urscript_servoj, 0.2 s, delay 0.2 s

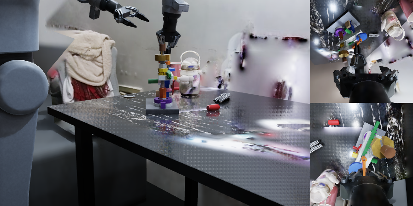R joints 42 85 -109 66 -91 34 40, 585 2 177, 3 25 -97, -96 27 4, 11. L joints -30 -21 82 -104 115 -4 -24, 550 95 316, 44 -77 -47, 90 37 23, 97. Camera -278 -1018 304, 61 76 -22, 78 -62 0
servoj([0.7368, 1.4773, -1.9044, 1.1471, -1.5927, 0.5915, 0.6944]) # right
rq_move(229) # right
servoj([-0.5184, -0.3693, 1.4317, -1.8159, 2.0151, -0.0782, -0.4161]) # left
rq_move(11) # left

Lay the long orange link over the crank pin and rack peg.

servoj([0.7245, 1.4774, -1.9034, 1.1385, -1.5950, 0.5893, 0.6905]) # right
rq_move(242) # right
rq_move(10) # left
